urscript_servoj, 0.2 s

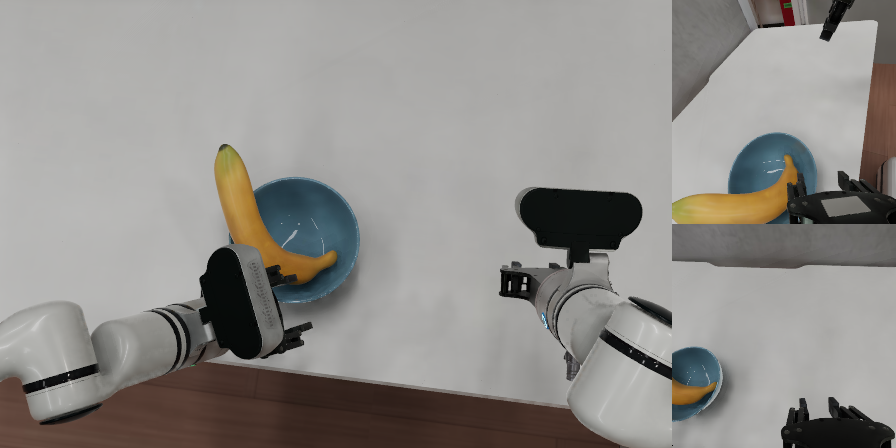R joints 37 89 51 112 32 -83 -116, 364 -167 177, 42 4 -91, 9 -100 0, 31. L joints -22 -89 -37 -101 155 -36 -2, 316 78 108, 40 -45 -80, -88 -42 -21, 47. Camera 95 0 1091, 31 4 -95, 13 -99 0
servoj([0.6532, 1.5550, 0.8904, 1.9476, 0.5524, -1.4460, -2.0192]) # right
rq_move(125) # right
servoj([-0.3772, -1.5550, -0.6371, -1.7694, 2.6985, -0.6359, -0.0362]) # left
rq_move(61) # left

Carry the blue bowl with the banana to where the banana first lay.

rq_move(120) # right
servoj([-0.3863, -1.5767, -0.6352, -1.7347, 2.6969, -0.6253, -0.0291]) # left
rq_move(122) # left
